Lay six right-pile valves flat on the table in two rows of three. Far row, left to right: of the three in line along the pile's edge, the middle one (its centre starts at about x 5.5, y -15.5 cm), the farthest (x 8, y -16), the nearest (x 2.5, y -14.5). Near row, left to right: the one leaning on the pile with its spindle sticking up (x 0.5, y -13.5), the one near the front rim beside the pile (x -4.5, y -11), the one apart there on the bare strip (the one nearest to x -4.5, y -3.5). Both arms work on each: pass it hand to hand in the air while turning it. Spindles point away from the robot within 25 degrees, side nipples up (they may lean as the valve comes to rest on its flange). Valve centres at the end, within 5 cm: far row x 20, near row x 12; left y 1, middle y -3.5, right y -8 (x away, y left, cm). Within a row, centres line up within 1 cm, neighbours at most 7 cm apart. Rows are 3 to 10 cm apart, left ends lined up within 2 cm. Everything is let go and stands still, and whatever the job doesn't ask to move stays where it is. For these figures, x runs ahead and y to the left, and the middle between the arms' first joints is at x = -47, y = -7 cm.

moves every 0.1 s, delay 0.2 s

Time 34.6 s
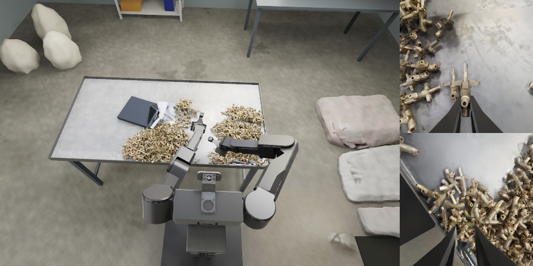C559 R534816406488597523546485588021e604731375 L496833466498579562598513487011e462788367

R507509500 L509505500495498493490
R508509500501498499500 L507503500498499497490
R507509499502496499500 L509503501
R509509499501498498500 L509502501
R508508498500499498500 L510501501e501492506
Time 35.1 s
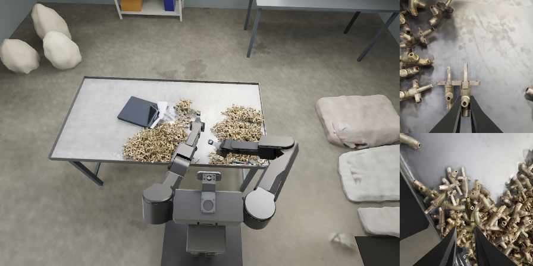C559 R534819406486595526537480591021e604732375 L497837466503583556600502491011e463785370

R506507499500498499500 L510502502e500492507
R506506500 L502500503
R507505501e504506497
R506504500e504506497 L500498501
R505505499 L501498501
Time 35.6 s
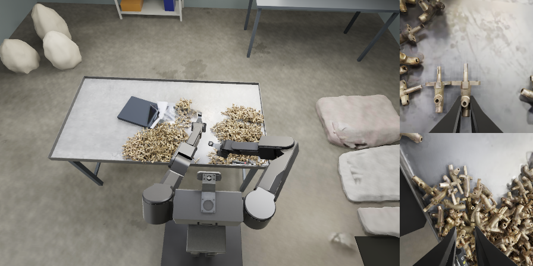C559 R535820406486595526533479592021e605733375 L499838466505583556600501490011e464783371

R503503500 L501498502
R502501501 L501498501
L500498501
L501498501
hold
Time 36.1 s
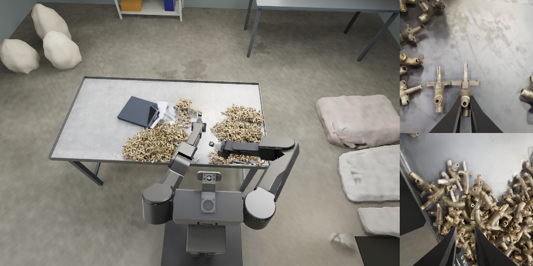C559 R536821406486596526534480592021e605734374 L499838466505583555600501490011e464783371

hold
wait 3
L502501500
L504502500
L505504500
L508506499
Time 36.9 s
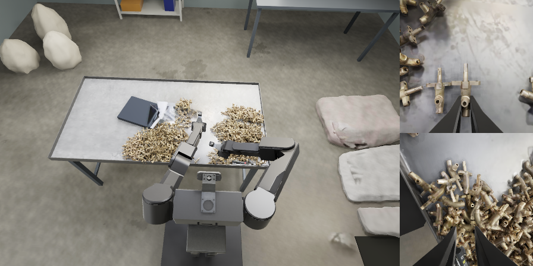C559 R536821406486596526534480592021e606734374 L499838467504583556600501491011e464783372

L509507498
L508508497
L505507498
L505507498
L506505498
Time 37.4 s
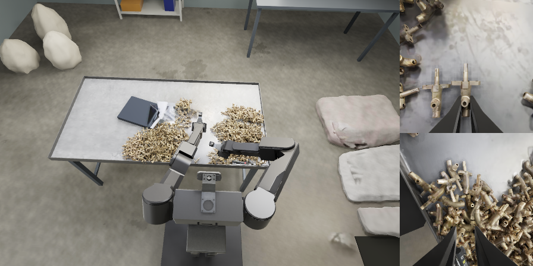C559 R536821406486596526534480592021e606734374 L499841467504583556600502491011e465781373

L507503498
L507502498e500496503
L506500499e500496503
L499499501501502502490
hold
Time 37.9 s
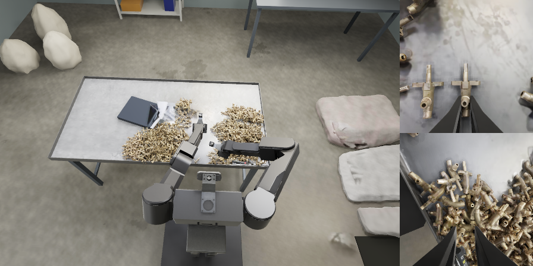C559 R536821406486596526534480592021e606734374 L502842466506583555599500490011e466780373

hold
L501502499
hold
hold
hold
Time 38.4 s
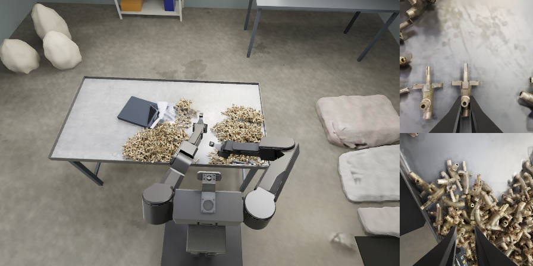C559 R536821406486596526534480592021e606734374 L502841467506583556600500490011e466780373

hold
L499500500500500500517
L499500500500500501517
L499500500500500501514
hold
R497500502501500500500 L499495499
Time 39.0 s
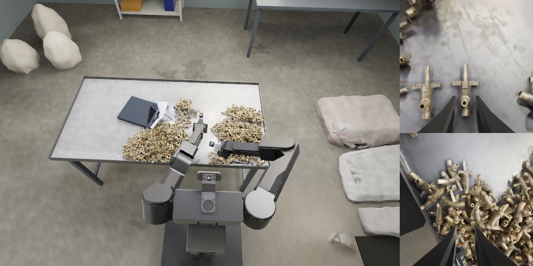C559 R536821406486596526534480592021e606734374 L502841467506583556600500490025e466780373

R495500504503499500500 L499491498
R489500508506497500500 L499483498
R484501510508495500500 L496483494501500499500
R479505509508494500500 L491481486502501497500
R478508507507494500500 L486475481504502496500e465525478
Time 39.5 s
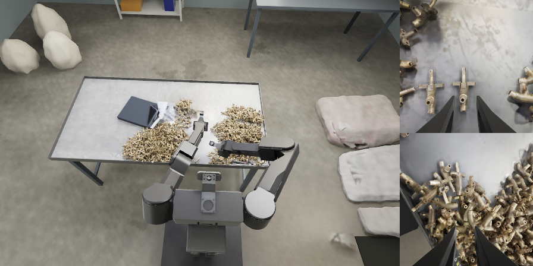C559 R535820410486593534532471590021e605735374 L502835466507583555599499490026e462782372

R485509503505495499500e489512504 L487477485505502497500e468518482
R488508502499498499500e490510503 L487476484505503497500
R487507502495501501500 L490475478504503494500
R484503508496502501500 L488475473505503493500
R486501505497501501500 L487486482503501496500
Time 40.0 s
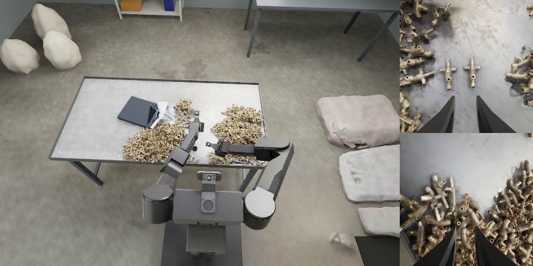C559 R530824414486592538529468590021e600738377 L496823456516580557599491485026e449792363

R487503503496501500500 L486485483504502494500
R489505502493502500500 L488484477503503492500
R487503504494502501500 L482486476504501494500
R488503504496502501500 L482492479503501494500
R489504502497501500500 L489492481503503493500
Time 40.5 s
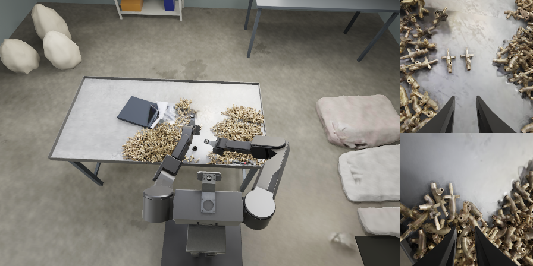C559 R528826416487594530533475591021e597739378 L490817447525576560597484481026e440797354

R489505500497500500500 L488494484503502494500
R489503499 L488498488502500496500
R490503500 L490500490502500496500
R491504499 L494501490502501496500
R490504498 L491503490501501497500
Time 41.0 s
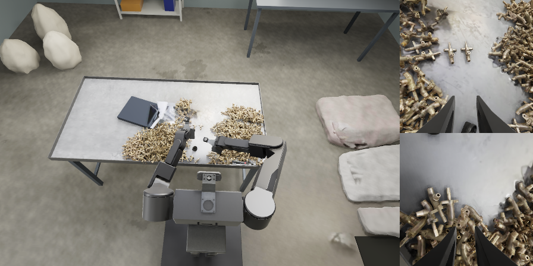C559 R527828418488595528535478591021e594740379 L488814441535571561594474476026e434801346

R490504498 L490503491501501496500
R490502498 L491501494
R490504499 L492502494500500498500
R490506499 L494502493501501497500
R490506498 L492503494
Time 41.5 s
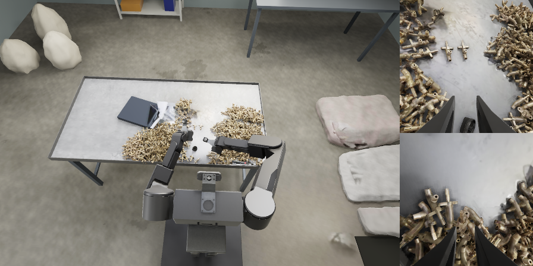C559 R527830418488595527536478591021e593741379 L486813438542567562591469472026e431803342

R491503497 L492504495
R491501497 L496502497
R491500497 L496501498
R491500497 L496502498
R491500497 L496502498
R493500498 L497502498
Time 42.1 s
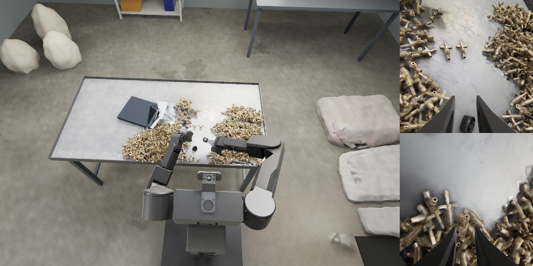C559 R526831418488595527535479591021e592742380 L485814438542566562591468472026e430803341

R497500499 L498501499
L498500499
L499500500
hold
hold
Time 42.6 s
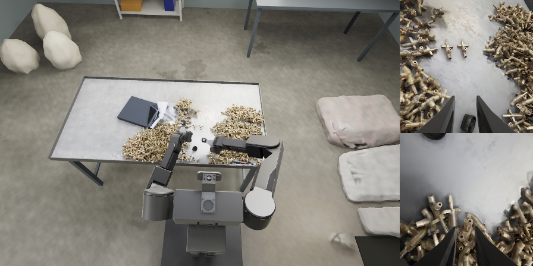C559 R524831418487595527535479591021e591742380 L484814437542566562591469472026e430803340

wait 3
R500501501
R500503502
R499505502
R499507502
R499508500
R500509498
R500509498
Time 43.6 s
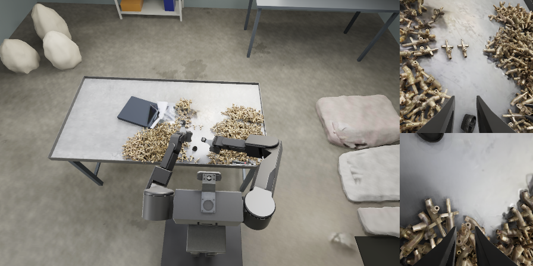C559 R524832419487595527535478591021e590743381 L484814437542566562591468472026e430803340

R500507498
R500506498
R500504498
R500504498
R500504498
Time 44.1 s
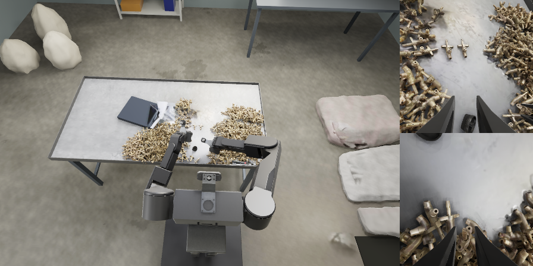C559 R524833420487595527535479591021e589744381 L484814437542566562591468472026e430803340

R500504498
R501503498
hold
hold
hold
R500500500500500500479
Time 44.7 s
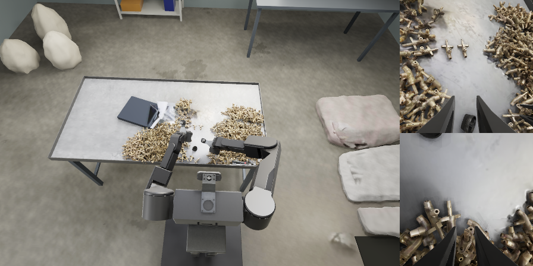C559 R524834419487596527535479591021e589744381 L484814437542566562591468472026e430803340

R500500500500500500479
R500500500500500500492
hold
R497497502 L502500499501500498500
R493494504 L504500498501501497500
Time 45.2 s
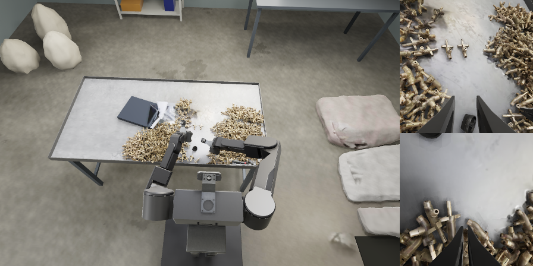C559 R524834419487595527535479591005e588744381 L485814437542566562591468472026e430804339

R488490507 L508500495502503493500
R484486510 L512499494504505490500
R488482508 L511501493504504490500
R490476507 L512501492504504489500
R492468508502499503496 L513501492504505488500
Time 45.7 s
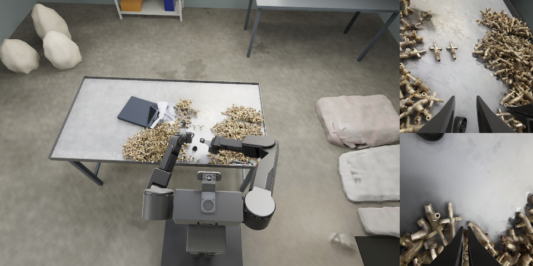C559 R522835420490596525535480592005e587744381 L489813435554556562584458465026e430805336

R494463509502500503496 L512503493504505489500
R495466512499503506496 L511505494504504489500
R497471515497505510496 L512504493503504489500
R501474523495508512496 L512505493503505489500
R504474529494511514496 L514503494504505488500
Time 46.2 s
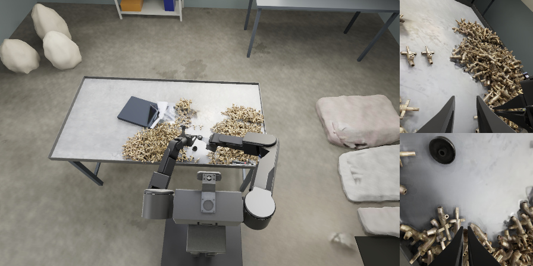C559 R516825419481596520535487593005e588741382 L494812431570537561569446453026e429807331

R503474533494513515496e514503495 L512505496502504488500
R503476529493512515496e513506495 L513505495502505489500
R502482526491512516496 L512505496501503492500
R504489521490512515496 L511505497500502495500
R504490523491512515496 L512503496500501497500
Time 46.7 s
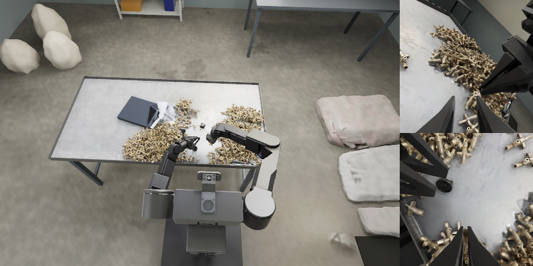C559 R512814428455589509549516586005e591742380 L499812427581518556553438443026e430808329

R502490521491511516496 L512502497
R502493520491512515496 L513501496
R501495517491511515496 L512500497
R498496513490510516496 L513499500
R496496512490510516496 L515499502
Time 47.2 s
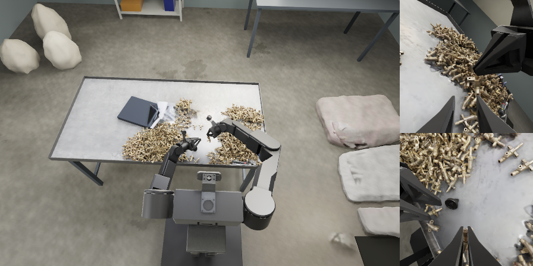C559 R512811434435576504554542573005e592748379 L500813427581517556552436444026e432809329

R498498510492508513496 L516499504
R499498509494507511496 L516499505
R499496508494507510496e500515495 L514500505
R499496506496505508496 L514497507
R498495504497504507496 L515496508
